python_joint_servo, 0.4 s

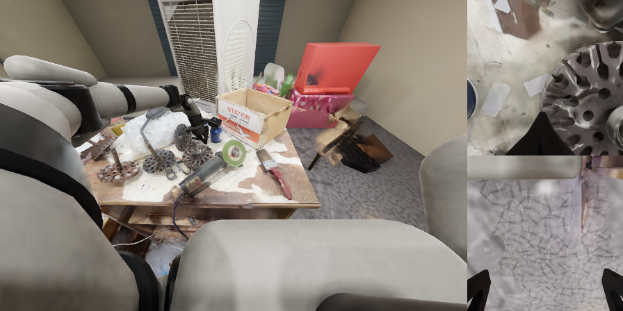R joints -34 73 -108 -115 -4 37 -3, 121 -261 -209, -1 0 -100, 100 0 -1, 89. L joints -76 40 -75 -66 14 -7 -79, 535 191 64, -19 -22 -96, -93 35 10, 0. Torso joints 552. Base. Camera 64 59 459, 70 0 -72, 0 -100 0
right.servo_j([-0.596, 1.272, -1.879, -2.001, -0.068, 0.649, -0.053])
right.gripper.move(0.089)
left.servo_j([-1.318, 0.691, -1.312, -1.152, 0.244, -0.120, -1.377])
left.gripper.move(0.000)
torso.move(0.552)
base.move(0.000, 0.000, 0.000)

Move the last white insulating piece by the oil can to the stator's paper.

left.servo_j([-1.309, 0.670, -1.306, -1.137, 0.236, -0.115, -1.374])
base.move(0.000, 0.000, 0.001)
